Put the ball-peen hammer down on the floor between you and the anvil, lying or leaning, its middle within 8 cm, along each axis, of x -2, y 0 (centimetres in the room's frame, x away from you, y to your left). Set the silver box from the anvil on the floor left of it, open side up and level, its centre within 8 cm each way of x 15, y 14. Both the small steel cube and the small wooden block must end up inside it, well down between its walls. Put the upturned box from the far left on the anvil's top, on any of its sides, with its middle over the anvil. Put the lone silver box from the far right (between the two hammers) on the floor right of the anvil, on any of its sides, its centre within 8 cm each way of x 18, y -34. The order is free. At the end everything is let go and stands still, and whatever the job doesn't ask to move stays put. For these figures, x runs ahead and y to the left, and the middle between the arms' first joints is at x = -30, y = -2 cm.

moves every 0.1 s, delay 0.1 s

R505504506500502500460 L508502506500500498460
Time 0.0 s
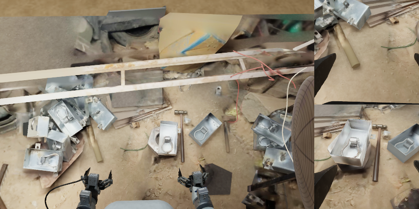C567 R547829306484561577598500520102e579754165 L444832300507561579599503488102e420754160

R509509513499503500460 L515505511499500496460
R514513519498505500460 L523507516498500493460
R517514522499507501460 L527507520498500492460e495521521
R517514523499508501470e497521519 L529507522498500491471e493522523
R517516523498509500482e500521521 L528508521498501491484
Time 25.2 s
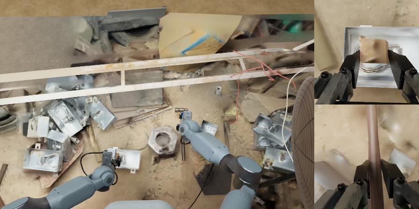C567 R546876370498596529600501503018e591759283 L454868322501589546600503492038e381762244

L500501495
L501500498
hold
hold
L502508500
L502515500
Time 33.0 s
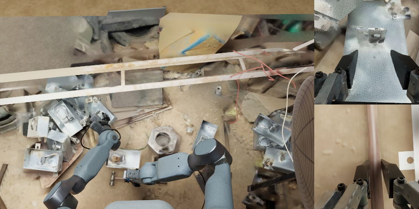C567 R475885297471596501505500600018e562751302 L430867386470570565569469566045e414779260

R500501498
R500501498
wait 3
R500500499500500500540
R500500499500500500540
R500500499500500500539
R501500500500500500521
R501490501500504499507
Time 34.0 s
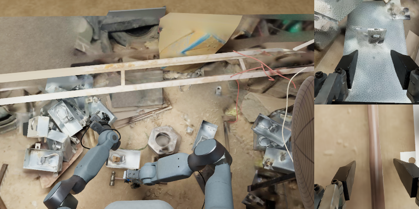C567 R474885296471596501505501600057e563751302 L430866386470570565568468566045e414779260

R501480501501508498500
R505463506501512496500
R510451510500516495500
R515457519501517495500
R520469523501517496500
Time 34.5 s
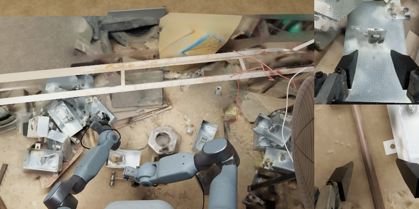C567 R479871299480598507526498597061e570748302 L430866386470570565568468566045e414779260

R525482524501517495500e510484506
R525490525501517494500e503483509
R526495527502516494500
R527498527501517494500
R529500527501518494500e500491505
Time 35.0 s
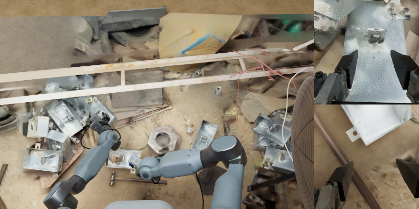C567 R493864311495599513556492582061e575744303 L430866386470570565568468566045e414779260

R527500527501518494500e495487508
R529500530502517493500
R528500530502517493500
R527500528501516494500
R528500527501516495500e498490506
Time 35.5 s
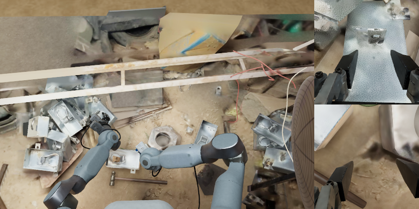C567 R507864323510599514577484561061e576741305 L430866386470570565568468566045e414779260

R529500527501511497500e502485507
R529498530503505498500
R531499529504506499500
R530500527506509500500
R530500527507511500500
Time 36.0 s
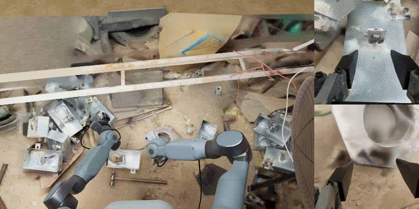C567 R519864334514598516585480549061e579737305 L430866386470570565568468566045e414779260

R529500526507511500500e510495498
R529500525507511500500e510496498
R530499526507510500500
R530499526507511500500
R528500525506511500500
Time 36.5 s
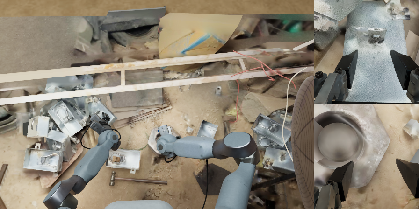C567 R532864346517595526592475529061e585736303 L430866386470570565568468566045e414779260

R527501524506511500500
R527500524507511500500e510508491
R526501521507511500500e509510491
R524502519507512501500
R523503518507511500500
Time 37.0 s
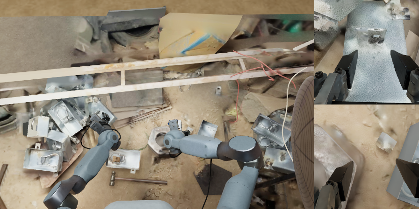C567 R544864357522592533596474508061e588739300 L430866386470570565568468566045e414779260

R523504518506511500500
R520507516506511500500
R517508515507511500500
R514510511507511500500
R514511509507511500500
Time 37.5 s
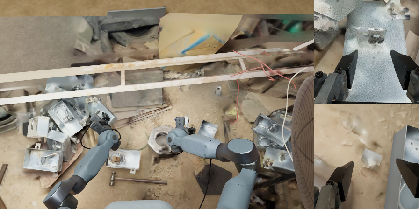C567 R553867365529587540596475486061e587743298 L430866386470570565568468566045e414779260

R511513507506511500500
R509513505506510500500
R505508502504506500500e494514493
R505507501504507500500e494514493
R504508501505509501500
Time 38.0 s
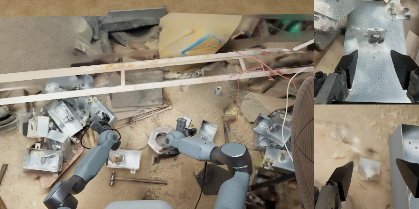C567 R556872368535583544592477469061e582751296 L430866386470570565568468566045e414779260

R503506500503506500500
R503506500504507500500
R503506502506510500500
R501508499505508500500
R503508499504507500500
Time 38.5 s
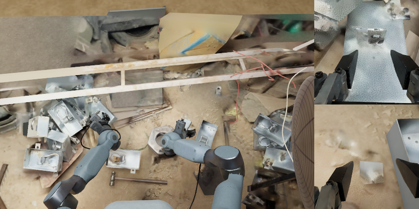C567 R556875369541579546587482454061e577756294 L430866386470570565568468566045e414779260

R504505499502504500500
R503502499
R502500500
R502500501
hold
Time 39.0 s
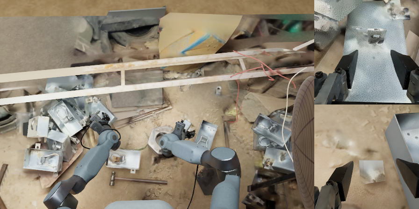C567 R557877368543578546585483450061e574759293 L430866386470570565568468566045e414779260

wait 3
R501506500
R500511500
R500510498
R500508498
R501508500
R500507499
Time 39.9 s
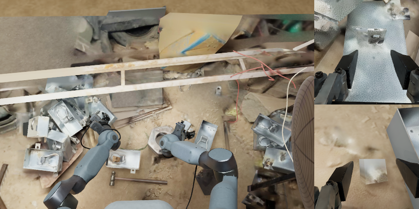C567 R557881369543578546585483450061e571761292 L430866386470570565568468566045e414779260

R500507499
R499507499
R499505499
R500505499
R500507499
